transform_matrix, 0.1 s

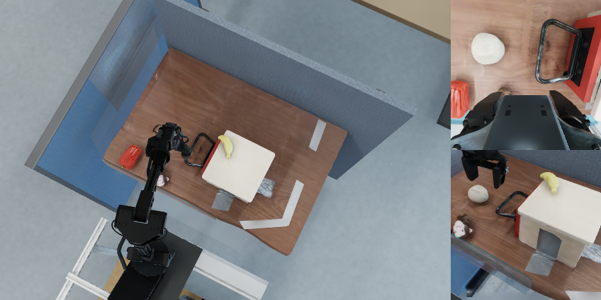R 273 90 118, -1 -5 -100, 13 -99 4, 52. Camera 67 -189 1522, 19 11 -98, 50 -87 0
matrix: 0.991 0.134 -0.007 0.273 0.133 -0.990 -0.045 0.090 -0.013 0.044 -0.999 0.118; gripper: 0.052

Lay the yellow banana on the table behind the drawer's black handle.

matrix: 0.967 0.254 0.008 0.294 0.254 -0.967 -0.039 0.062 -0.002 0.040 -0.999 0.136
